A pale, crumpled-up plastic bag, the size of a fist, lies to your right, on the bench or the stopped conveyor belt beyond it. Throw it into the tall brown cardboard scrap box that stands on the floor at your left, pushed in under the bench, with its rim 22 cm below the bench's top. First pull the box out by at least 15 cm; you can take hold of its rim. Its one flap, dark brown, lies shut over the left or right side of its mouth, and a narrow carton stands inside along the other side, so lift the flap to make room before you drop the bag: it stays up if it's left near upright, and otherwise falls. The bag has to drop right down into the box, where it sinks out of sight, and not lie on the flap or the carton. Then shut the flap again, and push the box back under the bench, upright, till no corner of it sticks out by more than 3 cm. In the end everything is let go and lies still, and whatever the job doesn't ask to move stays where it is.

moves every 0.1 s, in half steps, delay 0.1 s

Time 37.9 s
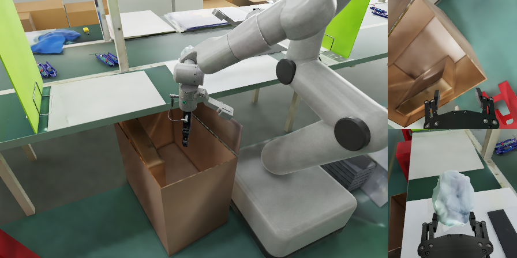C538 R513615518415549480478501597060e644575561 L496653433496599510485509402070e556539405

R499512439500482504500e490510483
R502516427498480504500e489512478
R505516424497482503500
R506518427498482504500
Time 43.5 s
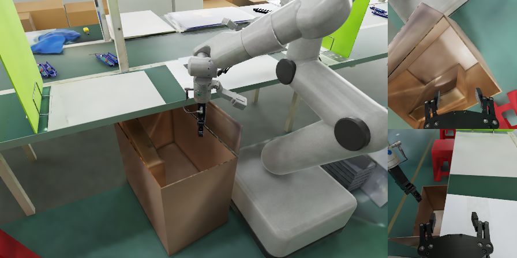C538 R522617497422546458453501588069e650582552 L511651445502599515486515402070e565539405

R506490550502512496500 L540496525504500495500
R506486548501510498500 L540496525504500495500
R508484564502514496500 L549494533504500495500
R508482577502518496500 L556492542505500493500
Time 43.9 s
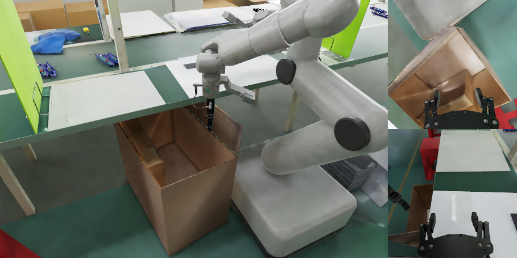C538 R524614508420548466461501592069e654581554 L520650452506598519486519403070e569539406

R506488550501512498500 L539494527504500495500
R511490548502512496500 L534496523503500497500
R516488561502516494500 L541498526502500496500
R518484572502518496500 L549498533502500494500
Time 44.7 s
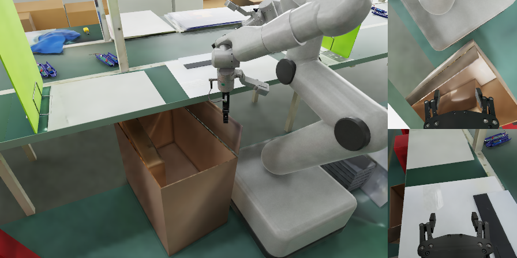C538 R529609531417553484481500598069e663580556 L535649463510597522488523404070e576539407

R519496542500512496500 L521506511
R522496541500514496500 L513514505
R530492553500518496500 L509522506
R536494565500520496500 L510526508
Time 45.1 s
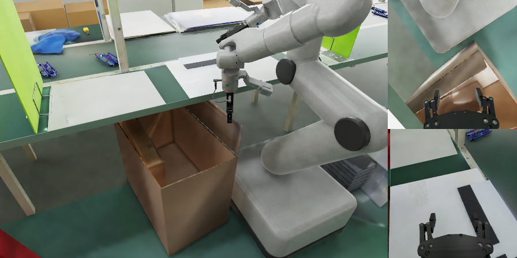C538 R534608542417556493492500600069e668581555 L539652465510597522487523404070e577540408

R524496542499512497500 L506518507
R524496542500512496500 L503520503
R531494556500518496500 L501528503
R536492566500522496500 L499532502
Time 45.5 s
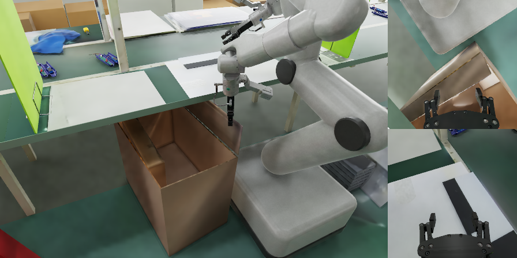C538 R540606553419558503503500600069e673581554 L540656466510597522488523404070e576543409

R523498538499512497500 L499518502
R522496537499512497500 L486516492503502499494
R530494553500518496500 L470520483503502497494e461508495
R525494549500514496500 L451520467502502496488
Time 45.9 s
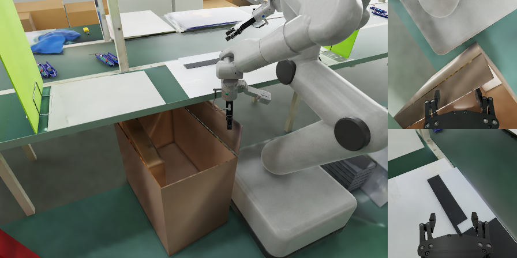C538 R545605563421560512515500599069e676581552 L538661465511596524487525404067e573546409

R518498531499508497500 L440514462502502494488
R508498516 L457508472502502496488
R504500506 L459516474502502496489
Re503492514 L450526469502502494493
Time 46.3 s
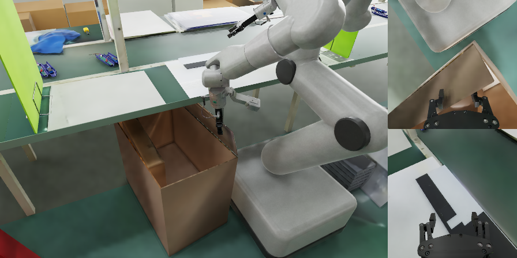C538 R548605569423562516520500598069e678581552 L529663460516595526487528405051e563547408

Re502490516 L457518474
L462524476501500498500e445500503
L459538473504502495500e427506509
L466528477
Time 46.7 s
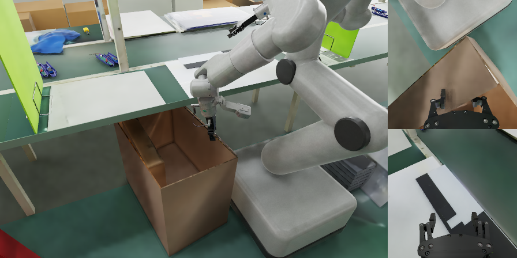C538 R549605569423562516520500598069e678580553 L521669455518594528488530406046e554548409

L472534480500502496500
L467548480502500494500
Re502490516 L470536483
Re503488519 L476540486
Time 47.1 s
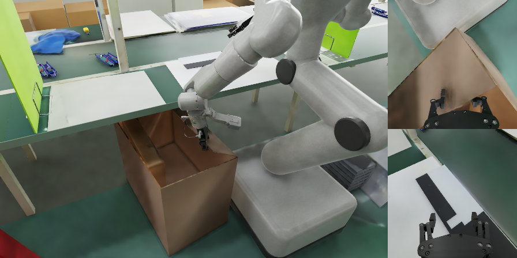C538 R549605569423562516520501598069e678579554 L515676450521593529488532406046e543552413

L474554483501502498500
L479542487e463522526
L481538488
L479544483
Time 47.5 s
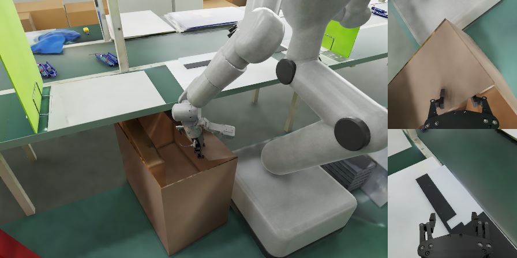C538 R549605569423562516520500598069e678578555 L511684448523593529488533406048e537558418

L474526474
L473500470499498502500
Re500490515 L472490452496488505500
Re502488516 L474490436494478504500
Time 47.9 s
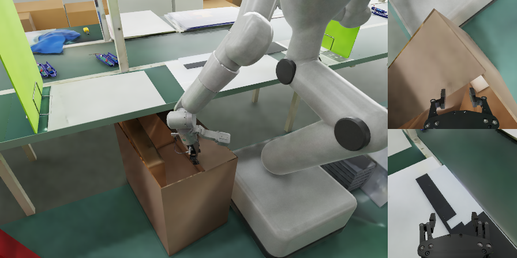C538 R549605569423562516520501598069e678578556 L506688443521593530489533406046e533560421

L478494426493470506494
L479496424493466508494
L490498446496476505488
L487498447496476505488
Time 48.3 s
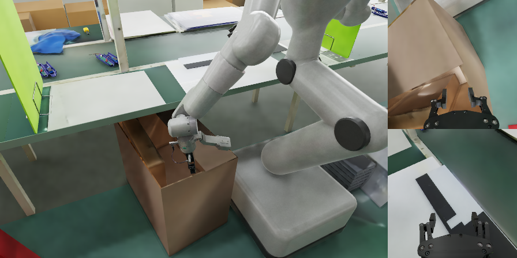C538 R549605569423562516520500598069e679577557 L501687430511595529507529404040e536559419

L480496438494468509488
L489498448493478506488
L493508454494478504488e504504502
Re499492513 L486516455495472507488
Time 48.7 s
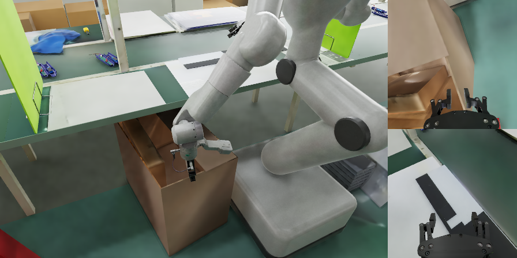C538 R549605569423562516520500598069e679577558 L498687420502596528523527406022e539560418

Re501490513 L494514467495482502489
L498522488497486501491
L496528498498486504493
L500530500498488504495
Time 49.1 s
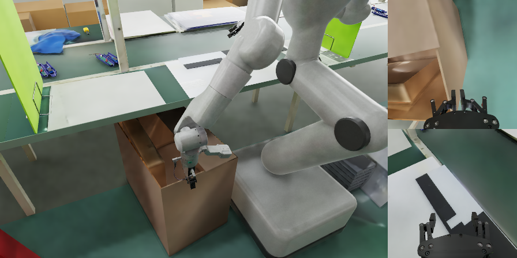C538 R549605569423562516520500598069e679576559 L497691414496597525535524409006e539563421

L501526498499490502500
L501520498499492502500
L500512500
L503510499500498500500
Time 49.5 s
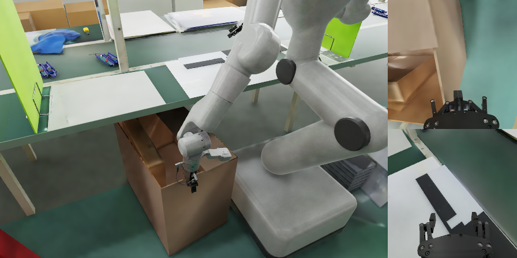C538 R549605569423562516520500598069e679575559 L497695414493597524540525412000e539567425

L501512498499496502500
L498514499497494501500
Re500492511 L500516500498494499500
Re500492511 L497510501
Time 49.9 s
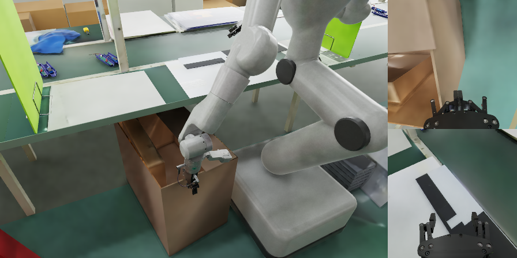C538 R549605569423562516520501598069e679575559 L497698414492597523543524413000e538569427

L497504501
hold
hold
hold
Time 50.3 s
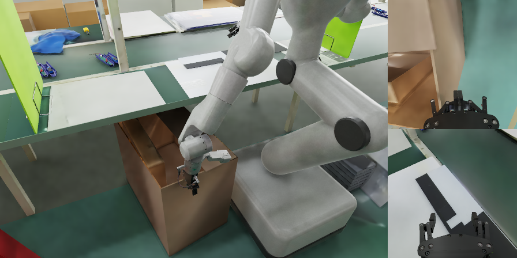C538 R549605569423562516520500598069e679574560 L497699414491597522544524413000e537571429

L497500503
L495500507
L491498518
L488498523
L491498529
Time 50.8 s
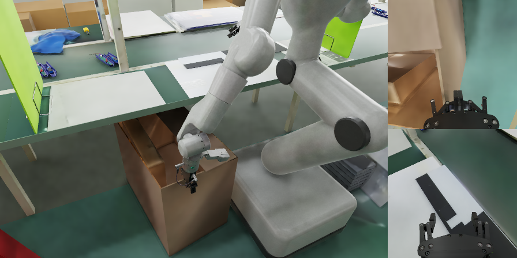C538 R549605569423562516520500598069e679574560 L495699416491597522543524413000e537570429

L486498533
L481498542504500502500
L473498556507500503500
L466498573510498506500
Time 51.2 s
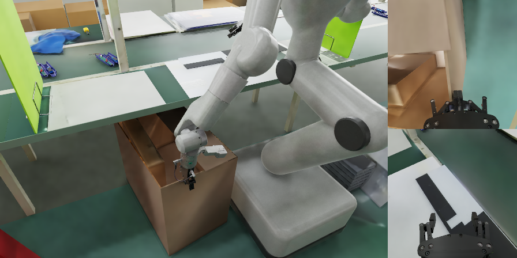C538 R549605569423562516520500598069e679574561 L494699420492598520544522413000e539570428

L460498581510498506500
L461498579511500505500
L460498577509500504500
L460496577509500504500
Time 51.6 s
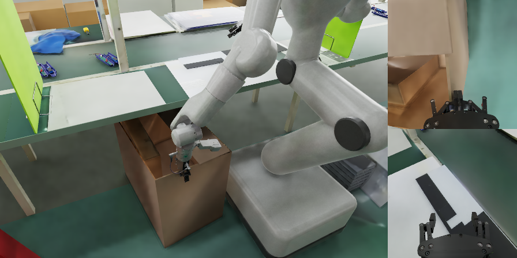C538 R549605569423562516520500598070e679574561 L489699431491597523544525414000e538571429

L460496577511500505500
L460496577511500505500
L461496575509500506500
L462494573509500506500
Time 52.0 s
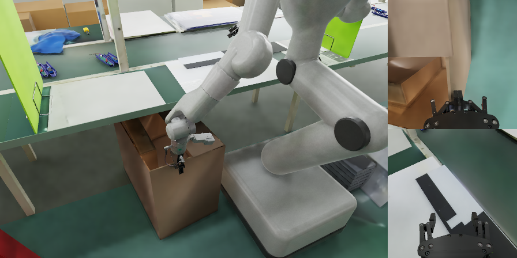C538 R549605569423562516520500598070e679574561 L483700442490596527543528414000e536573433

L460494577509500504500e479506520
L460494577509500504500e478506523
L462494573509500504500
L469496565507500503500
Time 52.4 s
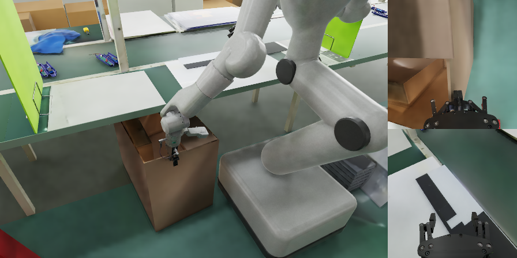C538 R549605569423562516520500598069e679574561 L477699454488595530542532415000e533575436

L469496565507500503500
L471496560507500503500
L474494552506500502500
L480494539
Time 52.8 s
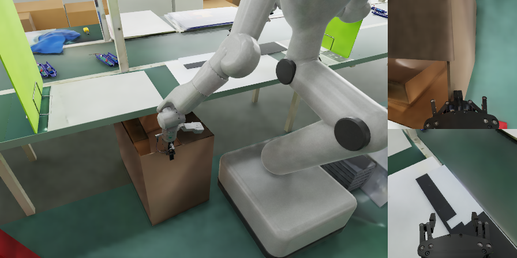C538 R549605569423562516520500598069e679574561 L473700462487594531542534416000e531576441

L485494533
L488494525
L491496518
L495492507
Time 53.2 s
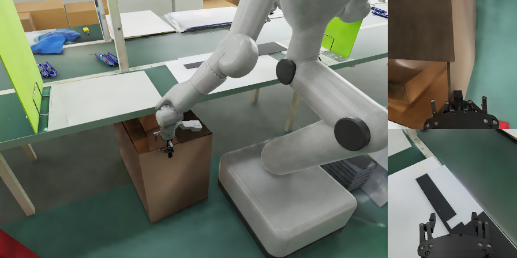C538 R549605569423562516520500598070e679574561 L472700465488594531542534416000e530577442

L502486496
L512474475504500502540
L524466456502500501540
L535448452498500499540
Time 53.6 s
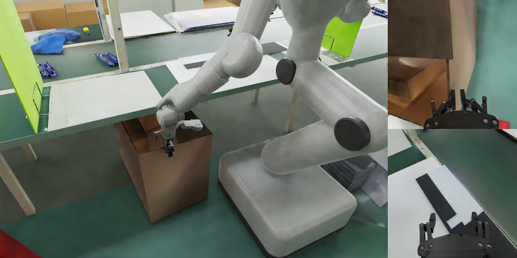C538 R549605569423562516520500598070e679574561 L473696463486593534542536417020e533574437

L542434455496502498540
L545424458496502500528e550436415
L545420458494502500515e547428422
L546422461492504499500
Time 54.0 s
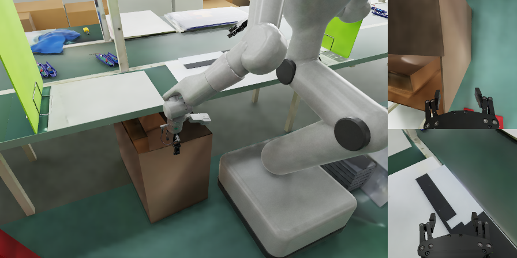C538 R549605569423562516520500598070e679574561 L481682456487594532541534416068e543565422

L540424465494502500500
L530444473
L520462478
L509482489
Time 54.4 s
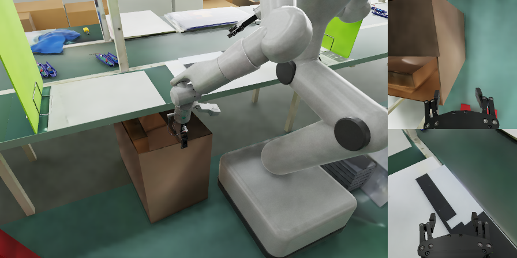C538 R549605569423562516520500598070e679574561 L488669450488595529540532414070e551555412

L505494493
hold
L502498496
L500498496
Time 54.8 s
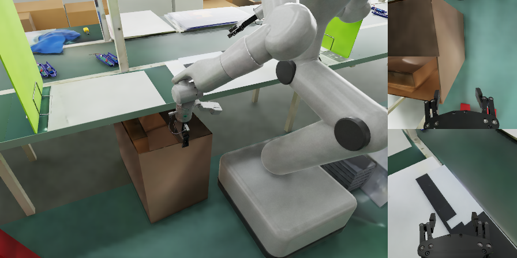C538 R549605569423562516520500598070e679574561 L489668449488595529540531414070e552553411

hold
hold
hold
hold
hold
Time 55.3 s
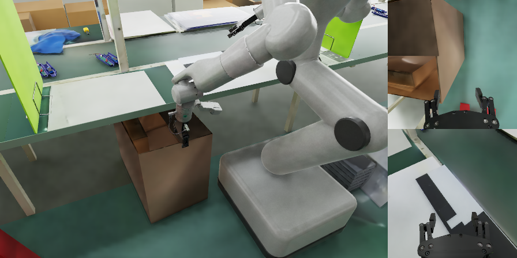C538 R549605569423562516520500598070e679574561 L489668449488595529540531414070e552553411

hold
hold
hold
hold
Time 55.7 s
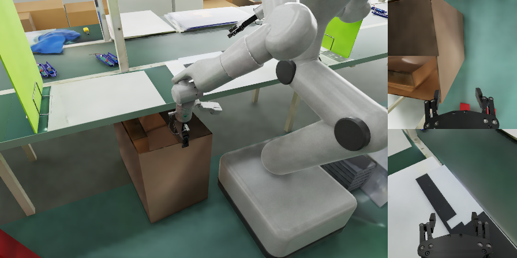C538 R549605569423562516520500598070e679574561 L489668449488595529540531414070e552553411

hold
hold
hold
hold
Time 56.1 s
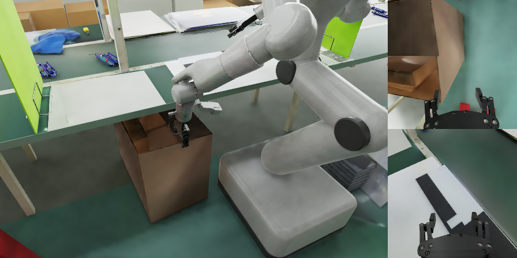C538 R549605569423562516520500598070e679574561 L489668449488595529540531414070e552553411

done
